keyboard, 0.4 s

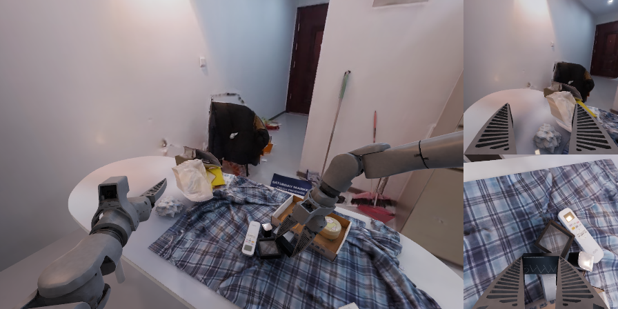R 185 573 433, -39 92 -3, -57 -22 79, 63. L -280 350 481, -15 17 97, 99 0 16, 119. Base. Camera 605, 0 46 89, 100 1 0

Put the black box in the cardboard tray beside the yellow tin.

R> a1 r13 s4 x2
